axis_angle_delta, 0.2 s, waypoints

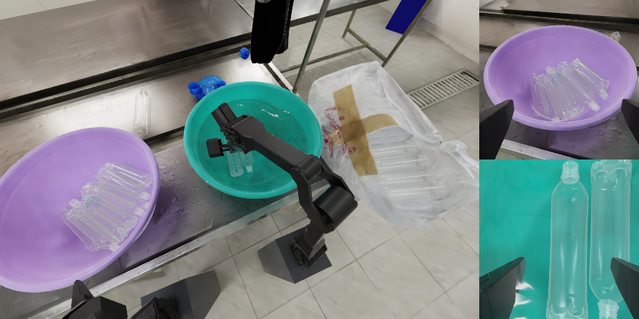R 408 -132 112, 42 -1 -91, -14 -99 -5, 70. L 91 260 374, 85 28 -44, 31 -95 -1, 86. Camera 49 -19 716, 44 -17 -88, -36 -93 0

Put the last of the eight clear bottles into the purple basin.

right position: 0.0 0.0 -2.2; rotation: -0.92 0.07 -0.38 2.8; gripper: 7.0
left position: 0.0 0.0 0.0; rotation: 0.89 0.06 -0.45 0.1
